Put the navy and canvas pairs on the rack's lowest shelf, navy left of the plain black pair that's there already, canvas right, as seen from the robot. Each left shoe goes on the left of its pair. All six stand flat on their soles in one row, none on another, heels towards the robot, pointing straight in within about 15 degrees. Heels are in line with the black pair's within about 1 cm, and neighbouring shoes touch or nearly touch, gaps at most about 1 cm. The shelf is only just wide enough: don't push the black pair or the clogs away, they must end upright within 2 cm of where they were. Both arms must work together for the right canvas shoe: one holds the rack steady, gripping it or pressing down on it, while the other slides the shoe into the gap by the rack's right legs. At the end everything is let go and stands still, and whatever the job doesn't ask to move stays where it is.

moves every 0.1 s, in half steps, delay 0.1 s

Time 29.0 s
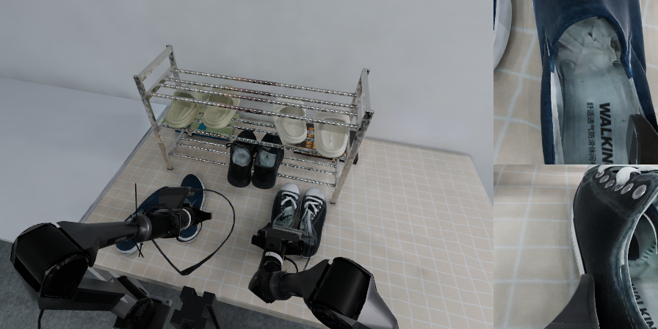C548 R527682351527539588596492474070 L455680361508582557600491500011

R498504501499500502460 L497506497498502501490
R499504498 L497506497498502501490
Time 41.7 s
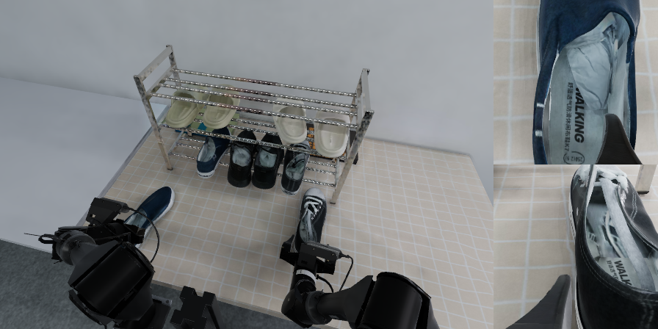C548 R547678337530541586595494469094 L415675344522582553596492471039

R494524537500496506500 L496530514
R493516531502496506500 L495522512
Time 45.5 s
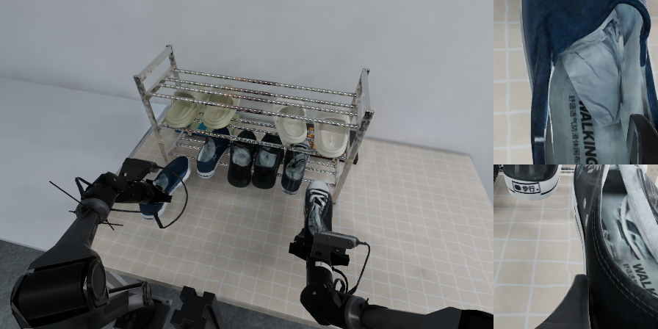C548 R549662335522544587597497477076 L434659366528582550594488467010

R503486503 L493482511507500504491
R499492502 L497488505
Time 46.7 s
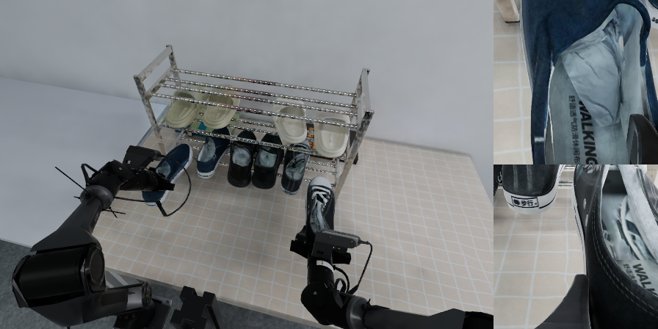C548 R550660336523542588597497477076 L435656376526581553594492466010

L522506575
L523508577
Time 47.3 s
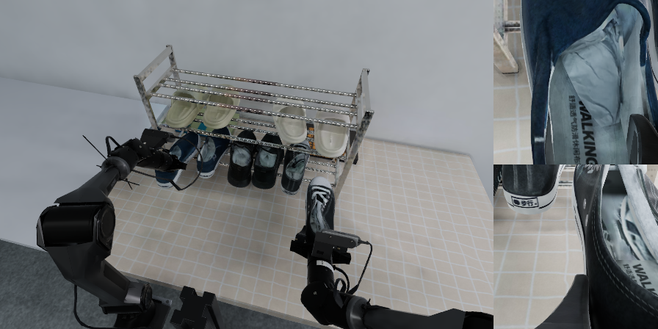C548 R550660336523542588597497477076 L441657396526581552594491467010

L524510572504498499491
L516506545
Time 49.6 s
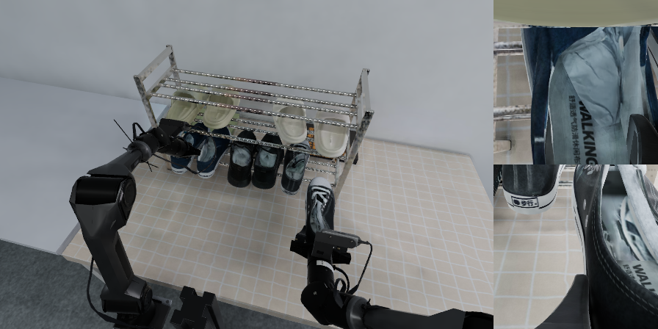C548 R550660336523542588597497477076 L447663415526579555594492468012

L501502498500500500511
L503514489494502500500
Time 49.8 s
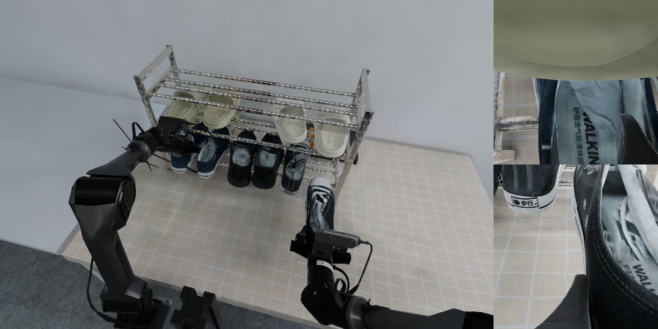C548 R550660336523542588597497477076 L447660417526577559595493469023

L504520486492502500500
L502520487492502500500
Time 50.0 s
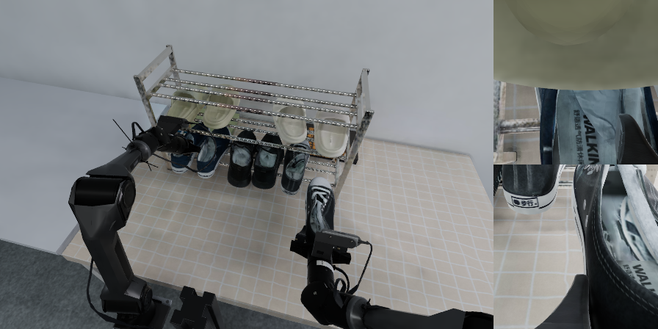C548 R550660336523542588597497477076 L447660417526577559595493469024

L503518489492502500500
L491488469492502500500
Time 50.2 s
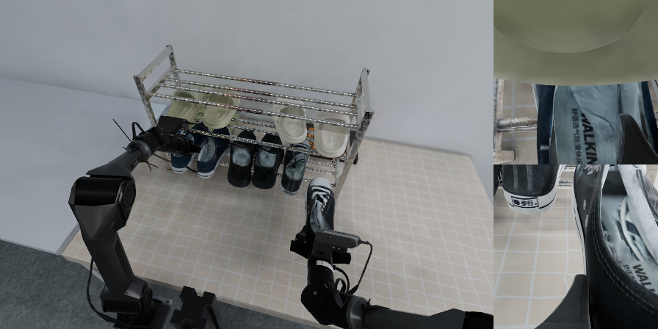C548 R550660336523542588597497477076 L447660416526577558594492468024

L482456453492502500500
L465428446498500501500
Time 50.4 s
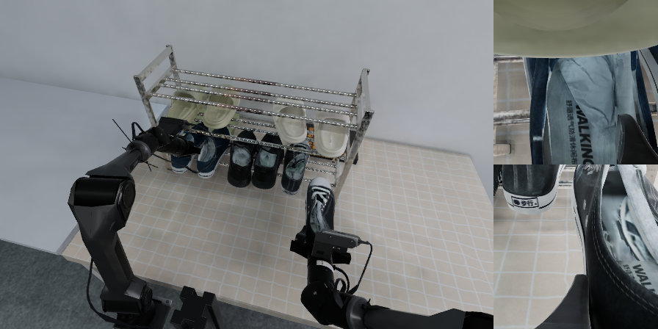C548 R550660336523542588597497477076 L448660414527579556594491467024

L452412450504496501500
L426410463518492499520
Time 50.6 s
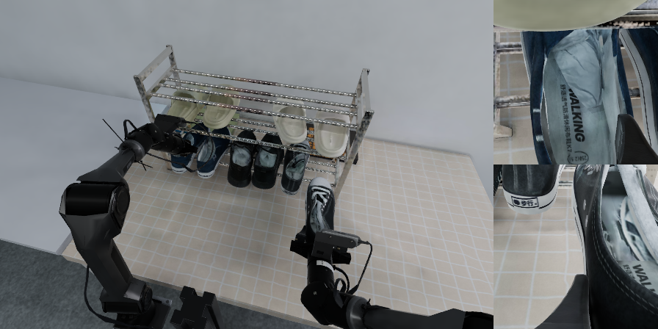C548 R550660336523542588597497477076 L446653409528578555594491466024

L409412475529490498520
L400412492537490497522
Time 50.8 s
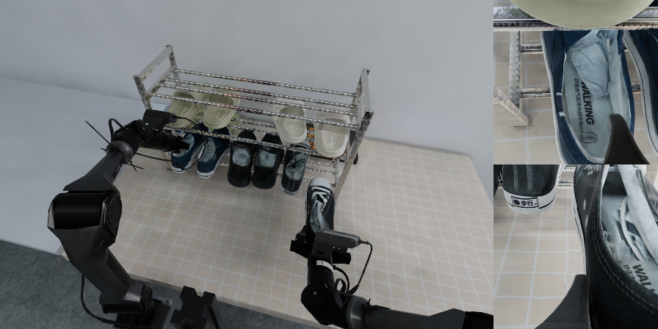C548 R550660336523542588597497477076 L440645406527576560594492468038

L400408507543490496514
L407410532544490495507
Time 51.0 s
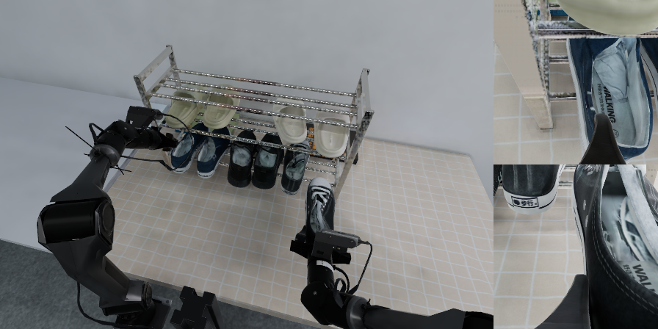C548 R550660336523542588597497477076 L432639405526569567595494469053

L415412550544490495500
L447436560532492497500
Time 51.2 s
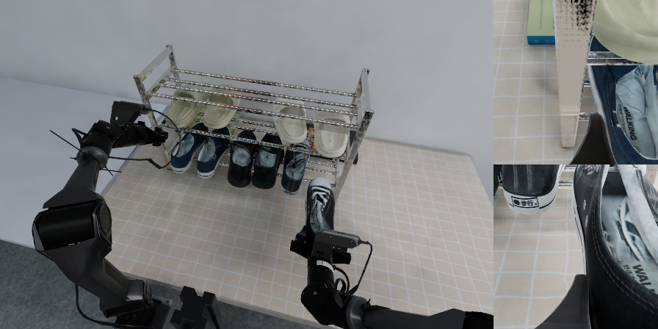C548 R550660336523542588597497477076 L425632408526560576595496471056

L470460559520494498500
L486482552510494499500
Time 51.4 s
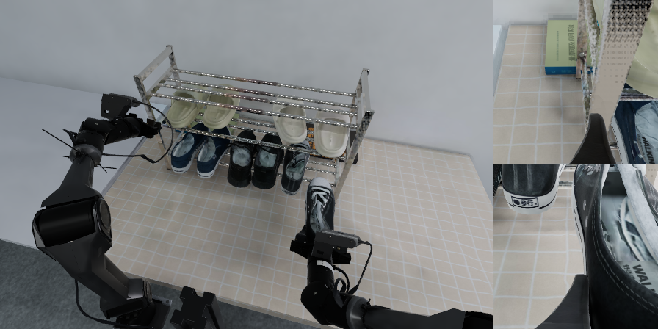C548 R550660336523542588597497477076 L421626412525552581596498472056

L492490542506496500500
L496490535504496499500
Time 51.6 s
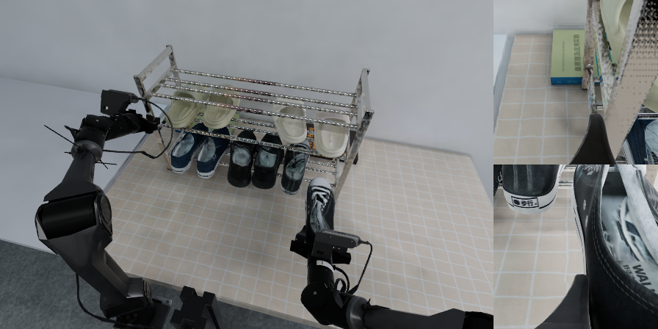C548 R550660336523542588597497477076 L420625416524551583596499472056

L498492528
L499494525
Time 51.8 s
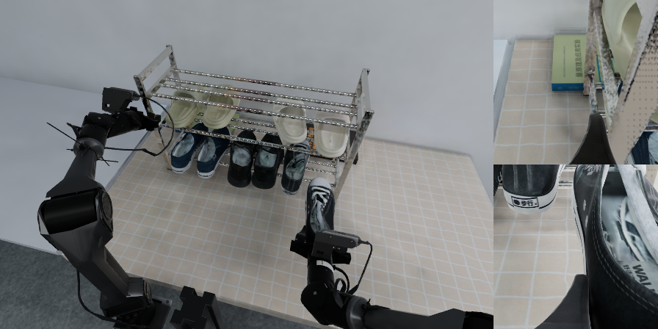C548 R550660336523542588597497477076 L421625419525550583596499472056

L499498523
L497498524
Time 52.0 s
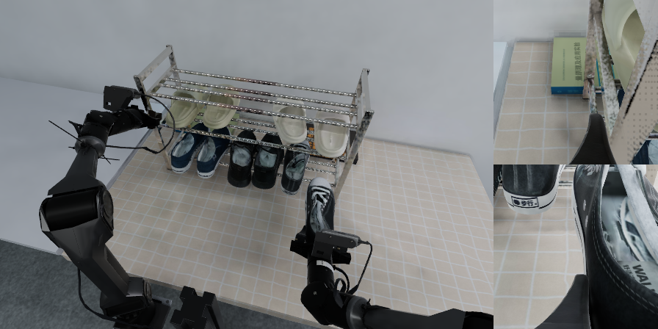C548 R550660336523542588597497477076 L421624420525550583596498473056

L497498524
L496498520
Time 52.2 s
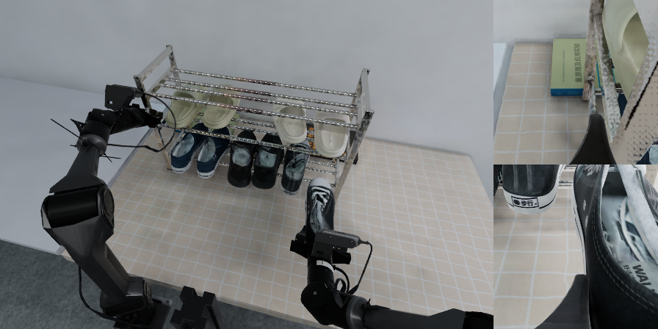C548 R550660336523542588597497477076 L421624422525550583596498473056

L494498514
L495498510
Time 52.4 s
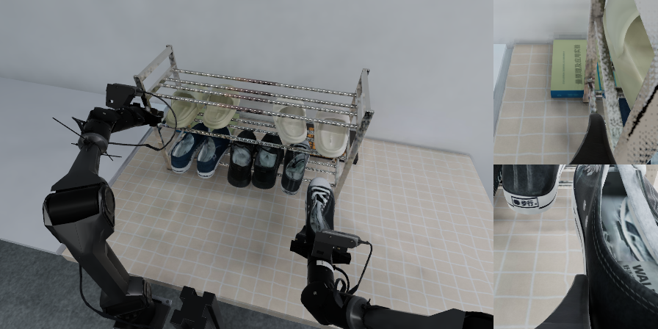C548 R550660336523542588597497477076 L422624423525550583596498473056

L494498508502496501460
L493498506502496501460
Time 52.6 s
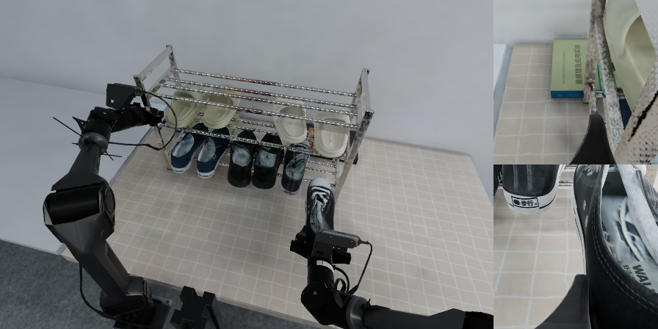C548 R550660336523542588597497477076 L422624423525550583596498473049

L492498507502498501460
L503500503500500500478
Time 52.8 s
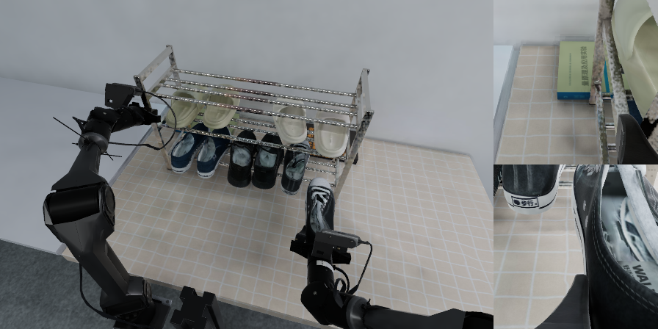C548 R550660336523542588597497477076 L420624424522549584597499475022

L506500500499502498481
L506500500499502498481
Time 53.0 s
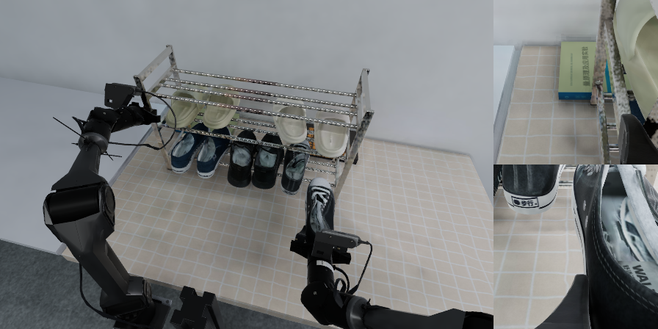C548 R550660336523542588597497477076 L420624424522549584597499475020

L504500501500502500481
L504500501
L504500501
L504500501
L504500501
L504500501
L504500501
L504500501
L504500501
R503500530501502498490 L504500501
R505500559501504498490 L504500501
R504500568 L504500501
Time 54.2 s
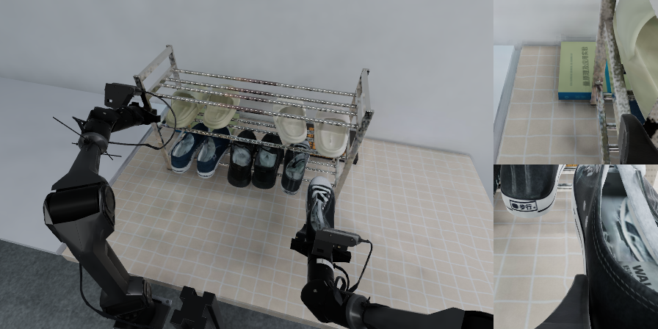C548 R550659338524541588597497475076 L420624424522549584597499475020

R503504574501502496490 L504500501
R507506579 L504500501
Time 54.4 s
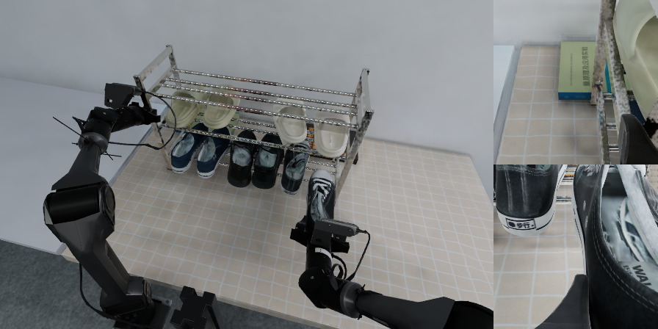C548 R551658344525540588596497474076 L420624424522549584597499475020

R508508577501502496490 L504500501
R513508578 L504500501
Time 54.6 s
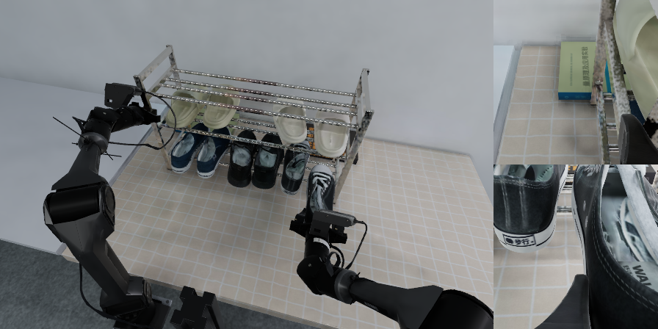C548 R552659351526540588596497473076 L420624424522549584597499475020

R517508578
R521508584 L504500501
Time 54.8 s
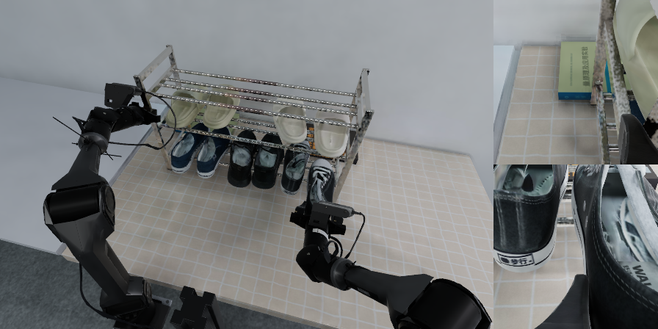C548 R553659357527539588596496472076 L420624424522549584597499475020

R523508585 L504500501
R520508580 L504500501
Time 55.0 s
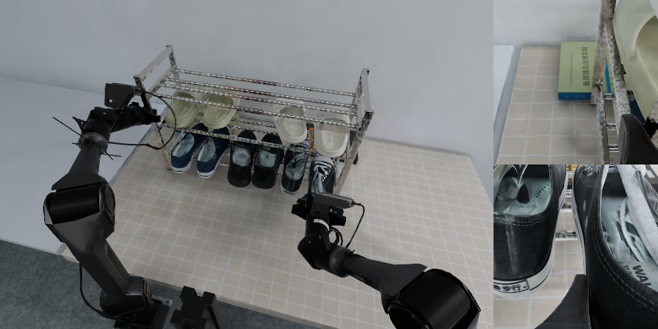C548 R555660364527539588596496472076 L420624424522549584597499475020

R517508570 L504500501
R509506543 L504500501
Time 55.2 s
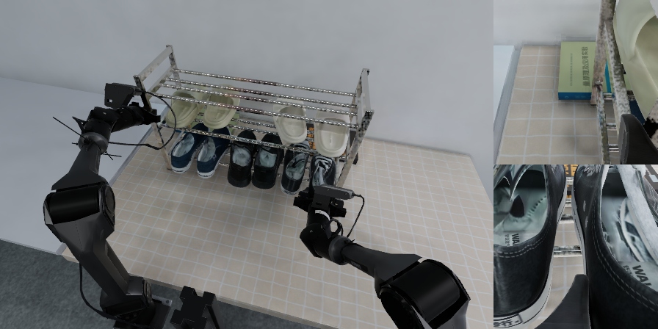C548 R557661371527540588596497472076 L420624424522549584597499475020

R506508536 L504500501
R508508533 L504500501
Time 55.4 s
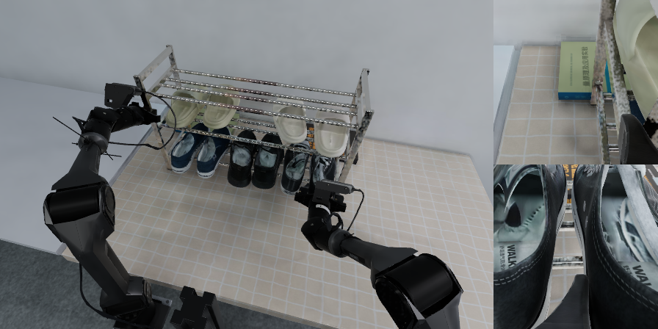C548 R558661375527540588596496472076 L420624424522549584597499475020

R508506535 L504500501
R507504531 L504500501
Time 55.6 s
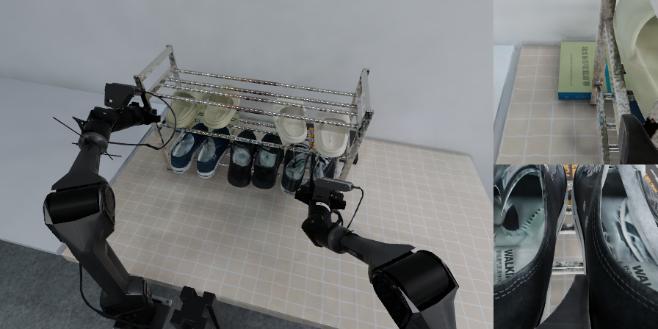C548 R559662377527540588596496472076 L420624424522549584597499475020

R506502525 L504500501
R503502516 L504500501
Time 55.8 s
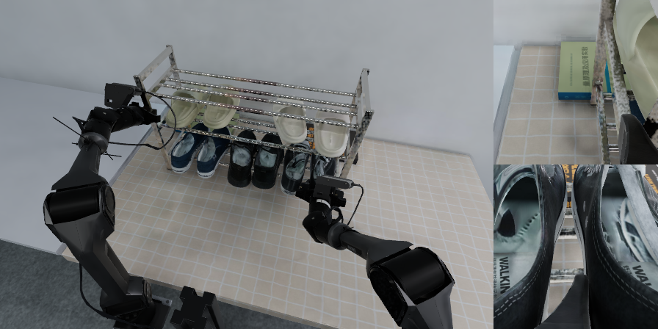C548 R560663380527540588596496472076 L420624424522549584597499475020

R500504515 L504500501
R500506515 L504500501
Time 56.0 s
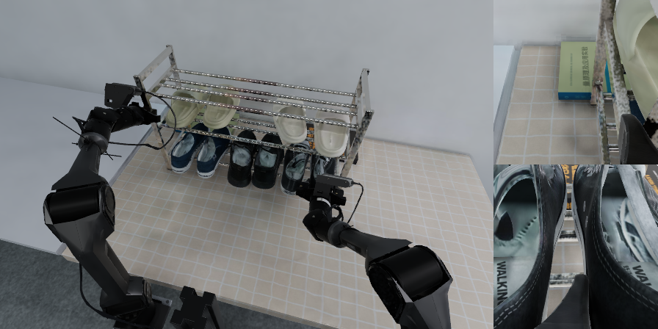C548 R560663381527540588596496472076 L420624424522549584597499475020

R501508516 L504500501
R503508516 L504500501
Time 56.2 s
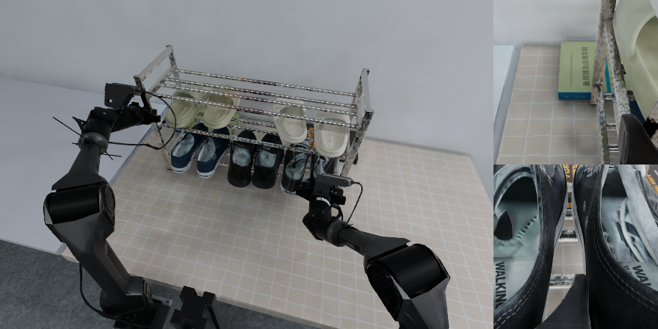C548 R561664382527540588596495473076 L420624424522549584597499475020

R502508512 L504500501
R500506508 L504500501
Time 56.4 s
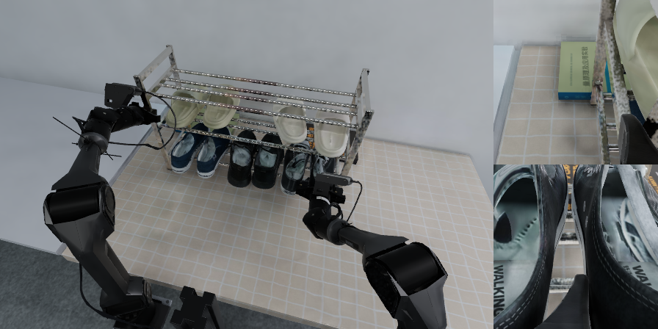C548 R561664383527540588596495473076 L420624424522549584597499475020

R499506504 L504500501
R499506502 L504500501
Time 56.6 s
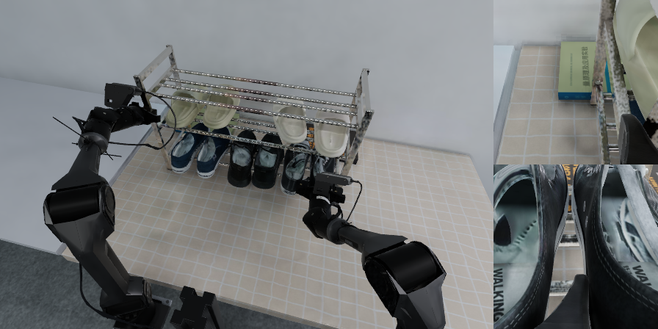C548 R561664383527539588596496473076 L420624424522549584597499475020

R498506501 L504500501
R498504501 L504500501
R500504500 L504500501
R500504500
R500504500 L504500501
R500504500 L504500501
R499504498 L504500501
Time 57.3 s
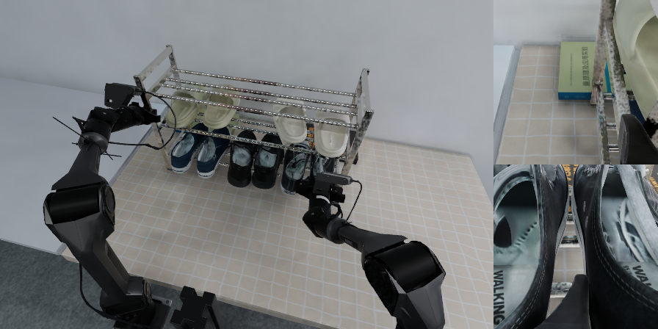C548 R561664384527539588596496473076 L420624424522549584597499475020

L504500501
L504500501
L504500501
L504500501
L504500501
L504500501
L504500501
L504500501
L504500501
R500502500499500498514 L504500501500502500526
R500502500499500498507 L504500501500502500526
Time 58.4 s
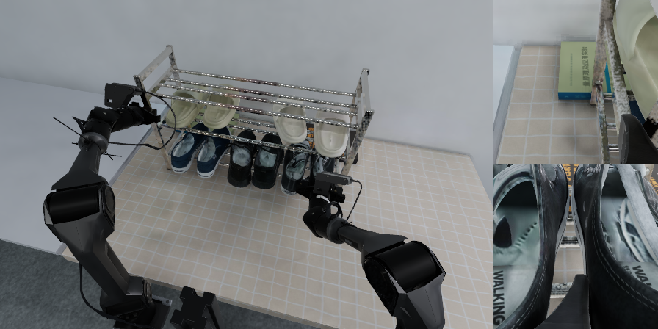C548 R561664384527539588596496473076 L420624424522549584597499475023

L504500499499500498520
R499504498 L491500498
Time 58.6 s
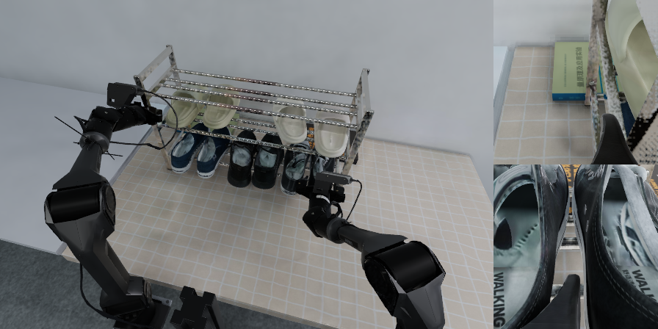C548 R561664384527539588596495473084 L422624424524550583596499473043

R499506498 L487500500
R499504498 L487500500
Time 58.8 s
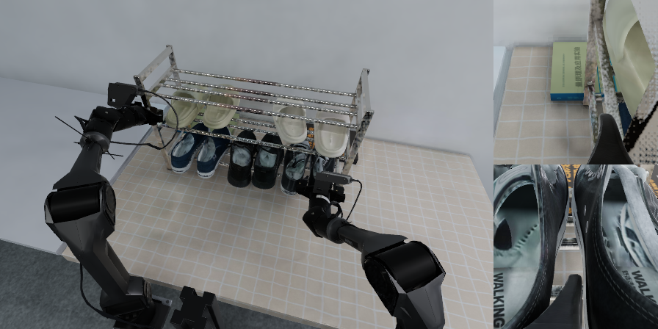C548 R561664384527539588596495473083 L422624424525550583596498473045

R499504498 L489500499
R491494471 L484500475
R483484444 L477498451
R481480437 L478496446
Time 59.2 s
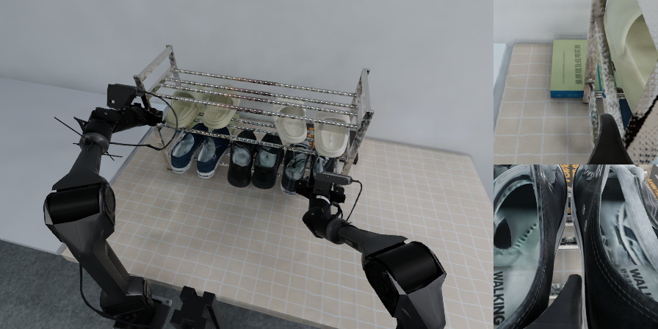C548 R560663382527539588596495473083 L421625422524550583596498474045

R479476431 L480492441503500503507
R480476427 L483494436501502502507
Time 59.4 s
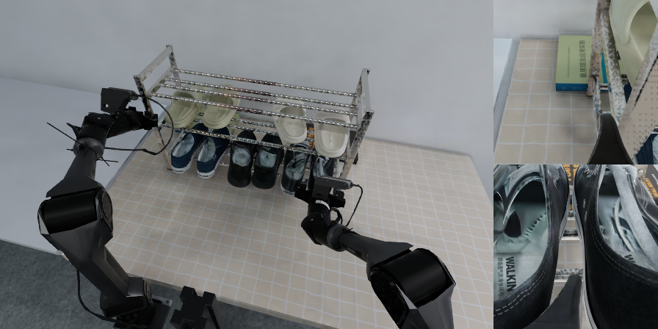C548 R558661377527539588596495473083 L419625417523550584597498475046

R481478430498500501500 L486496438
R484482438498500501507 L490496447500502500505
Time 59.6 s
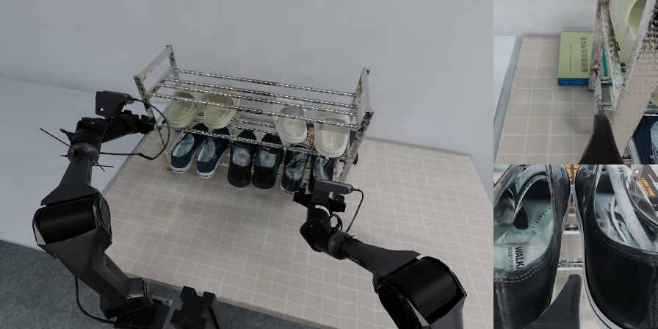C548 R556658371527539588596496473083 L417624413522549584597498475051

R488486445498500501507 L494496458500502500505
R490490453 L496498466
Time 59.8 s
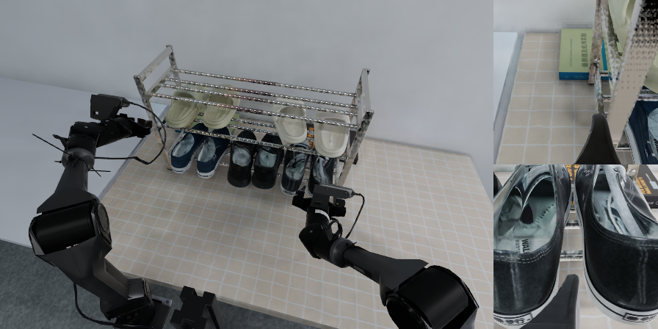C548 R555656367527539588596496473087 L416624409522549584597498475054

R494494460 L498500471
R497496468 L499500475
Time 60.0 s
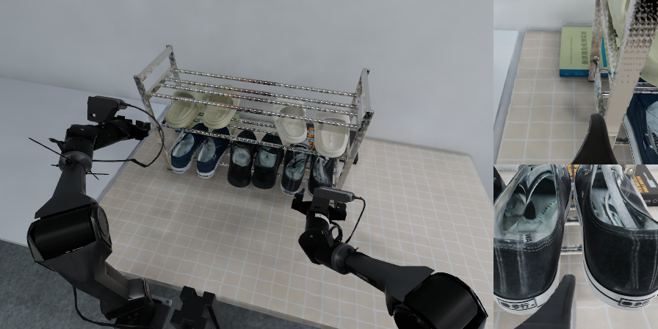C548 R554655363527539588596496472089 L415624406522549584597498475055

R496498472 L498500480
R497498476 L499498482
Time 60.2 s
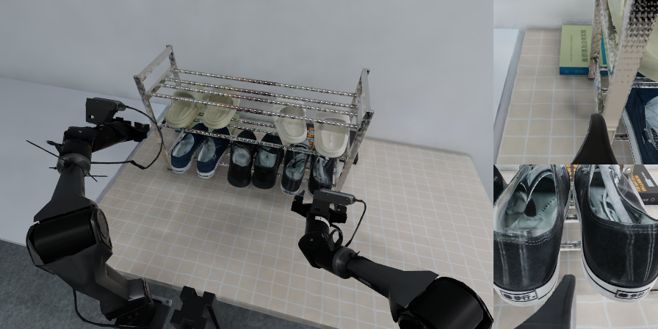C548 R554654361527539588596496472089 L415624405522549584597498475055

R497498476 L501498481
R498498478 L501498481
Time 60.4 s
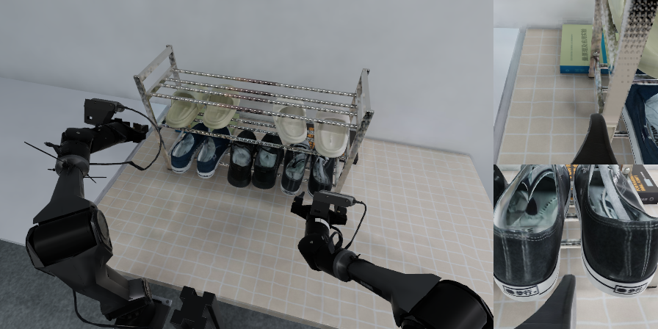C548 R553654360527539588596496472089 L414624404522549584597498475055

R498498478 L501500483
R499500484 L502500487
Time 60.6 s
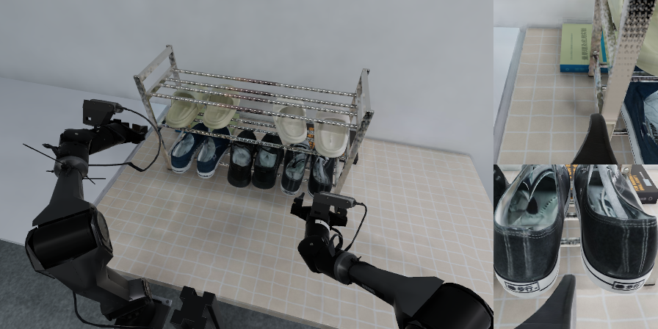C548 R553653358527539588596496472089 L414623402522549584597499475055

R500502487 L503500491
R502504491 L504500493
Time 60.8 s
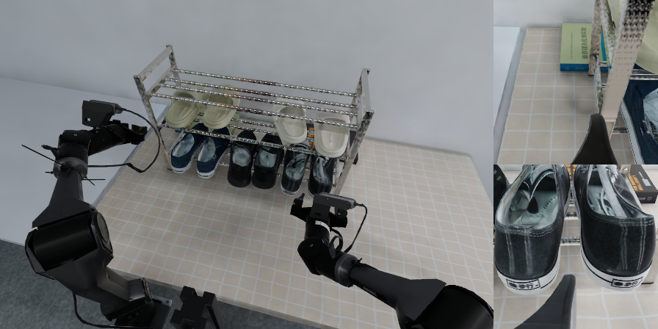C548 R552653358527539588596496472089 L414623402522549584597499475055

R500504494 L503498495
R500504494 L503498495
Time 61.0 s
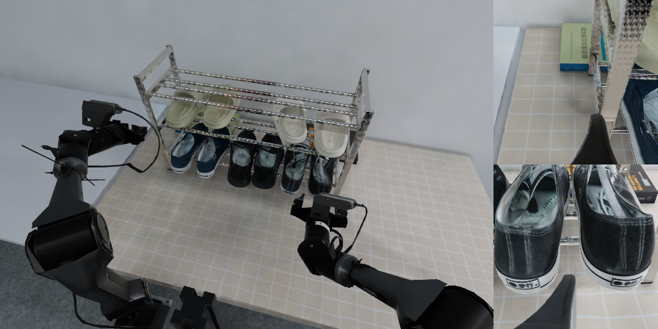C548 R552653357527539588596496472089 L414623402522549584597499475055

R500504494 L503498495
R501504496
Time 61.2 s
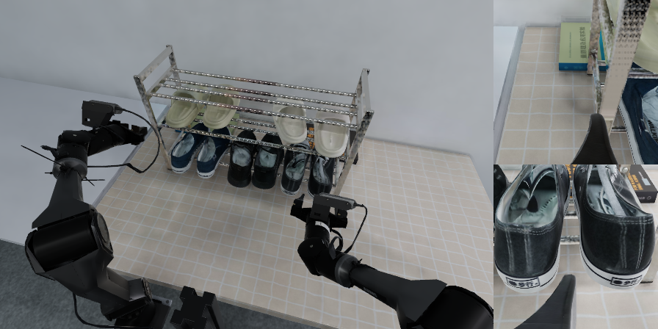C548 R552653357527539588596496472089 L414623401523549584597498475055

R501502498
hold
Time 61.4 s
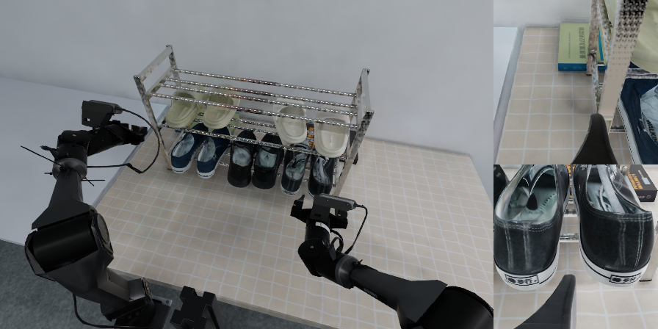C548 R553653357527539588596496472089 L414623401523549584597499474055

hold
hold
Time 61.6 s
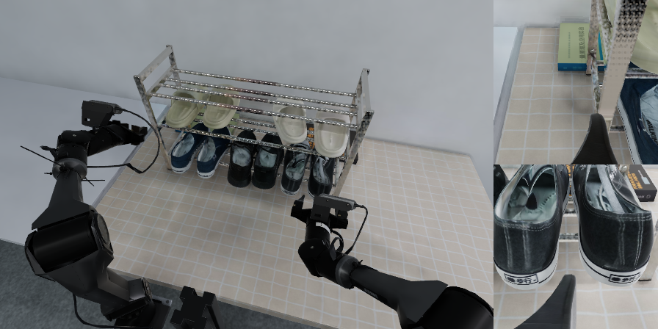C548 R553653357527539588596496472089 L414623401523549584597498474055

hold
hold
